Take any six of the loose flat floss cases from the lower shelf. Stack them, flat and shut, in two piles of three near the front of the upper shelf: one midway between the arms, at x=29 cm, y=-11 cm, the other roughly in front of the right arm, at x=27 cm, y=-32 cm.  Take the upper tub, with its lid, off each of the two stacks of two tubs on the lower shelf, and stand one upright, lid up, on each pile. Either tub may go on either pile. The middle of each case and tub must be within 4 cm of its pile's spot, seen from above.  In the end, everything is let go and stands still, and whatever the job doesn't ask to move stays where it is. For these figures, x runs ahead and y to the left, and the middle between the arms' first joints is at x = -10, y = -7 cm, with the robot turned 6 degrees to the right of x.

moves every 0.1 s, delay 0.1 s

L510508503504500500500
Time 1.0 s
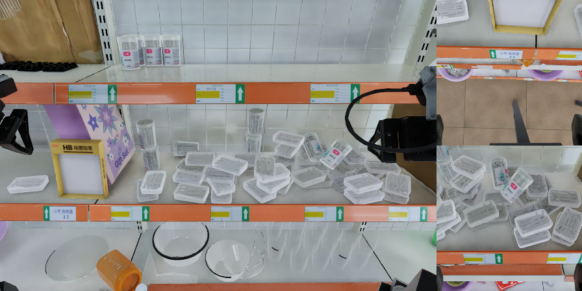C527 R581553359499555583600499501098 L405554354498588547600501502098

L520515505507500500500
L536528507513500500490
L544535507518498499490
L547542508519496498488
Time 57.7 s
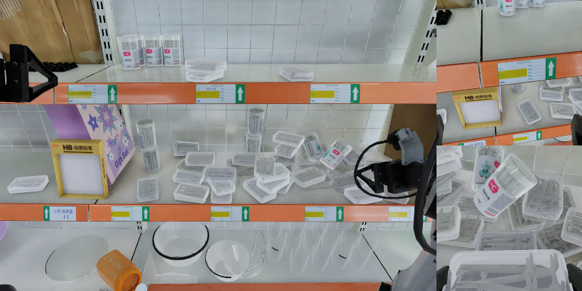C527 R595585388475542587596499528085 L428522351513533593599501485097

R475466445500519504490
R478462455498520505490
R482456462497520504490
R486441473497517502490
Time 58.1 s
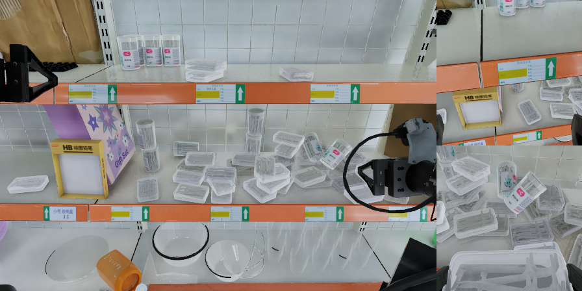C527 R584570369489539591599498513085 L428522351513533593599501485097

R486437477497514502490
R488435485496511502490
R489436489496509502490
R491437501496507503490
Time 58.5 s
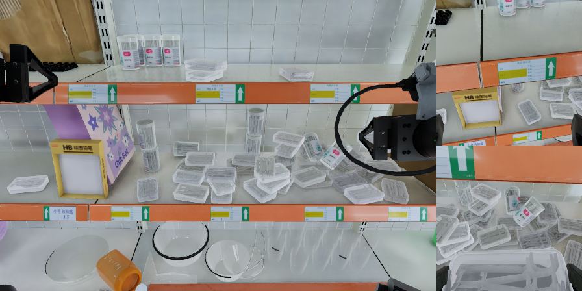C527 R573545360494539592600497508085 L428522351513533593599501485097

R493440510496506503490
R492447525497505503490
R491454537497505502490
R486472553496506502490
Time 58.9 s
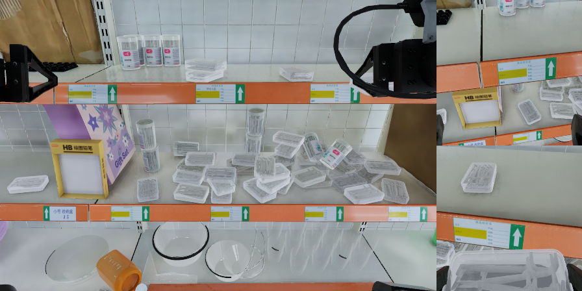C527 R564520362485537592599498517085 L428522351513533593599501485097

R482485565495506501490
R479499573494508500490
R476504575495508500490
R474509573496509500490
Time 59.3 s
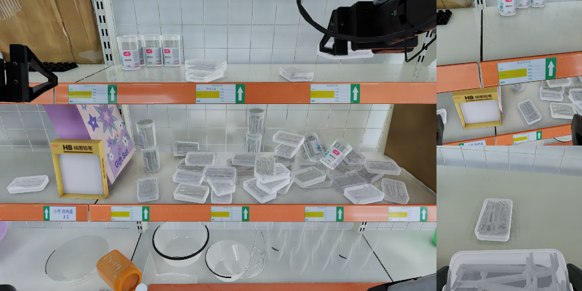C527 R554513382482540590598499520085 L428522351513533593599501485097

R473512571496509500490
R480515557498509500490
R487518546499509500490
R496520526499508500490
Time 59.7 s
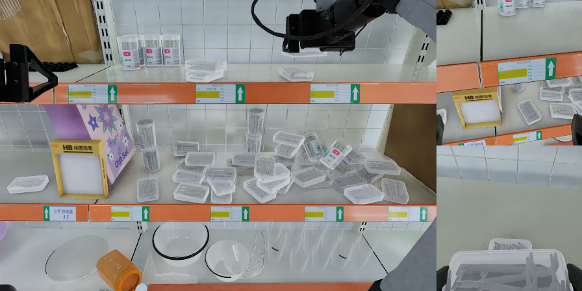C527 R545517405484544589598500518085 L428522351513533593599501485097

R499521513498506499490
R501525505497505499490
R501526502497504499490
R501520499498504500490
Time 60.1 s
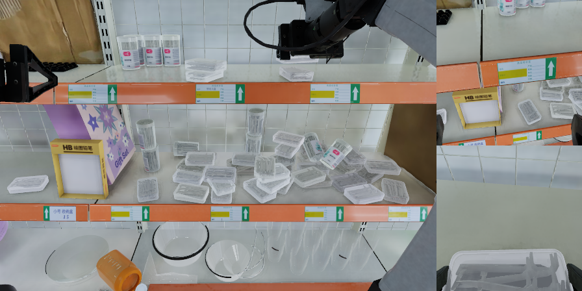C527 R544521410486544589599500515085 L428522351513533593599501485097

R502516498499504500490
R502512498499504500515
R502511499499504499515
R501506500498504499510
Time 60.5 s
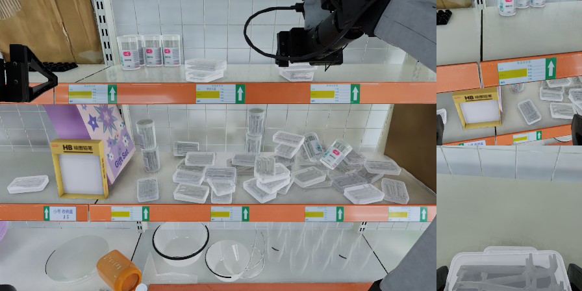C527 R544524410486543589599500515093 L428522351513533593599501485097

R501503500498504499500
R501497499499504499500
R500490500501504500500
R500488500502504500500
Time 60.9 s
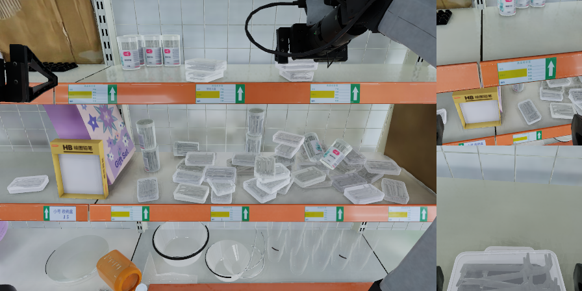C527 R544521408486542590599500515098 L428522351513533593599501485097

R500487501502504500500
R500496502500504499500
R499504504499504499500
R499511506497504498500
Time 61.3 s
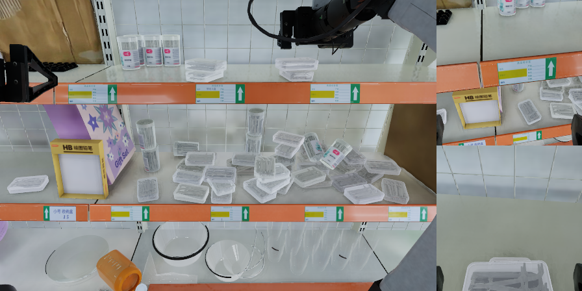C527 R544514407486537592599500515098 L428522351513533593599501485097

R499512506496504498500
R499512506497504499500
R499511506497503499500
R500510505497503499500
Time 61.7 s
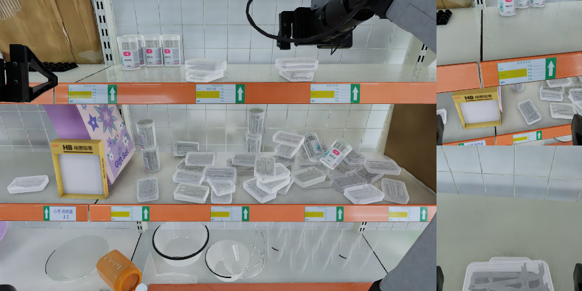C527 R544514407487538592599500514098 L428522351513533593599501485097

R500509504498502499500
R500506502
R500504500
R500504500
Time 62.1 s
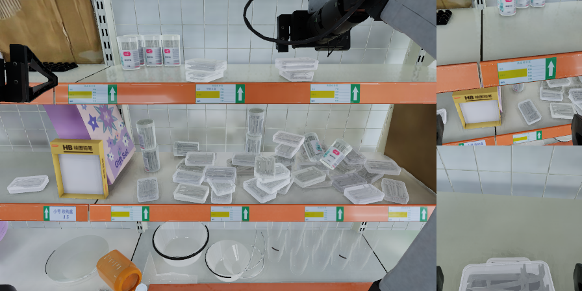C527 R544516408489539591599499512098 L428522351513533593599501485097

R499503500
hold
hold
hold
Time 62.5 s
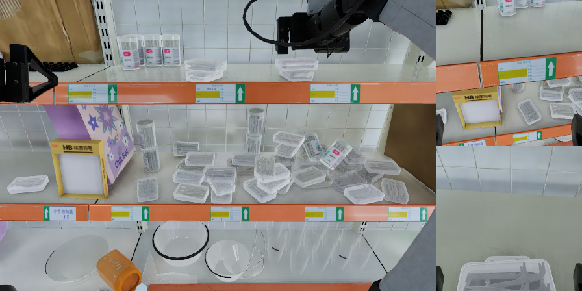C527 R544517408490540591599499512098 L428522351513533593599501485097

R501497485
R503494472
R504492447502503501500
R506489430504506502500
R505497422506510502491
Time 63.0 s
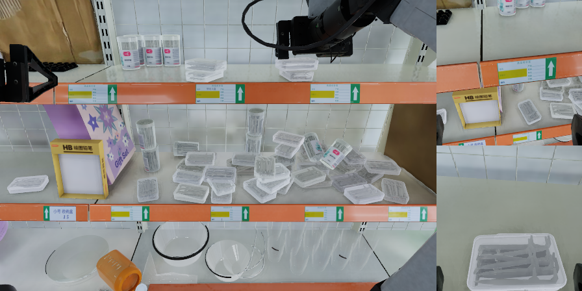C527 R542518398488542590599498514098 L428522351513533593599501485097

R506506425507514502491
R506527437507515501490
R507540450507516501494
R506553468507516501493
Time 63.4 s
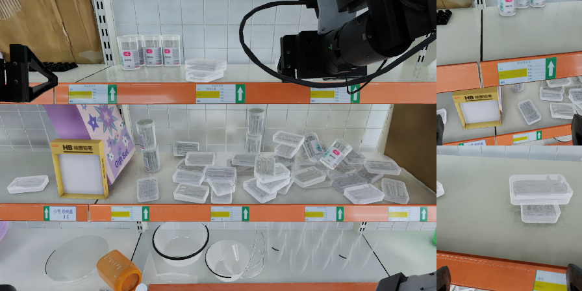C527 R537524371488537592599498514086 L428522351513533593599501485097

R504557480508516503500
R500561498507517504500
R496561509506517504500
R493562520503516502500
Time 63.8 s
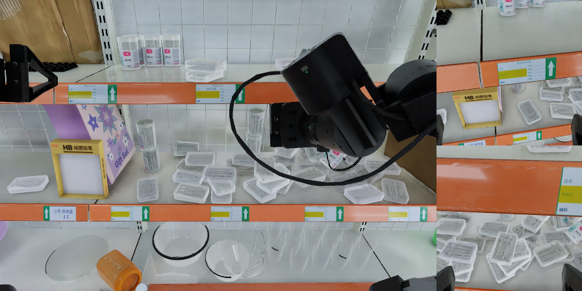C527 R534546364497533594600498504080 L428522351513533593599501485097

R490565526501514500500
R490566531499513499500
R493568534497514498500
R500553536498511498500
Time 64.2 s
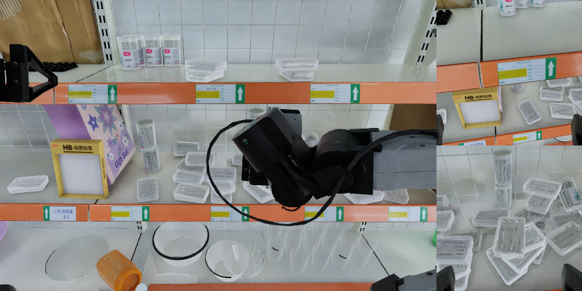C527 R527569373508532594600500491080 L428522351513533593599501485097

R504541538498508498500
R509527537498504497500
R509522536496500494500
R507516523496498493500
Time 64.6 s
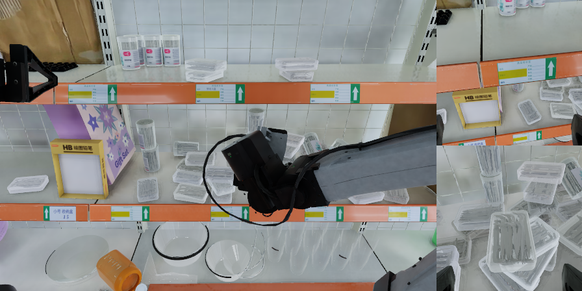C527 R528581385517531593598505480080 L428522351513533593599501485097

R503511511495497493500
R501507504496497494500
R502504504497498496500
R503504504498499497500
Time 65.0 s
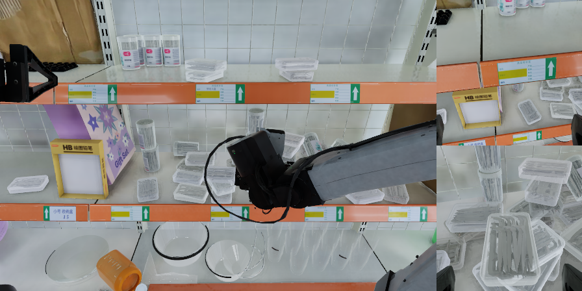C527 R528583389517533593598501482080 L428522351513533593599501485097

R503504503498499497500
R502503502
R501502501
R501501501
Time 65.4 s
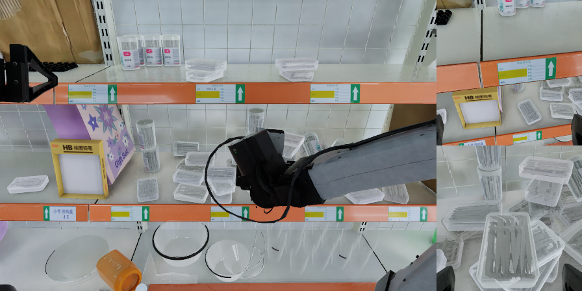C527 R529584389516534593599499483080 L428522351513533593599501485097

hold
hold
hold
R502503512
R503506523
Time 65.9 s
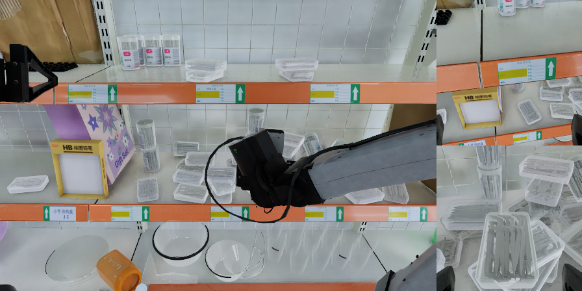C527 R529584390516534593599499483080 L428522351513533593599501485097

R504509528
R502508528
R499505522
R497503518
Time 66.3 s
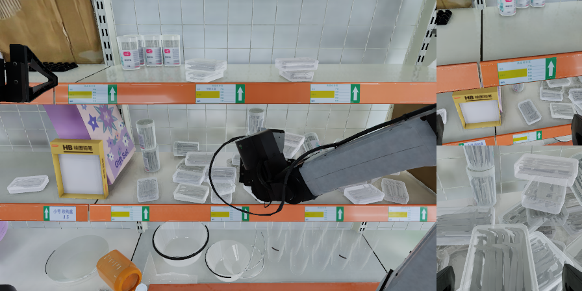C527 R532589399519535592598498481080 L428522351513533593599501485097

R494498512
R495495508
R494492505
R495490504502500502500
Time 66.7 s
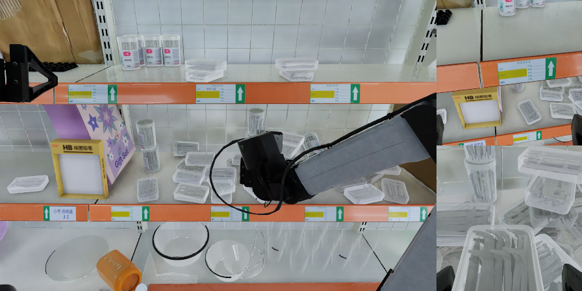C527 R532591401518536592598496482080 L428522351513533593599501485097

R495490504502500502500
R495490504503500502500
R496491504502500502500
R497494502
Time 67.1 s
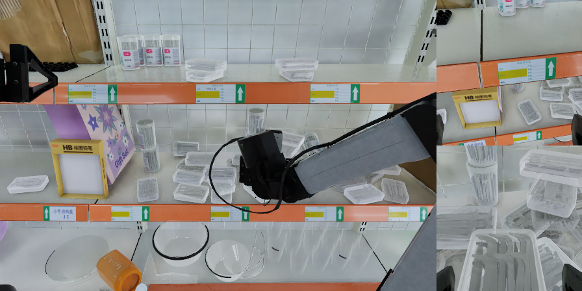C527 R532590402517535592598497483080 L428522351513533593599501485097

R498495501
hold
hold
hold
R499499500500500500464
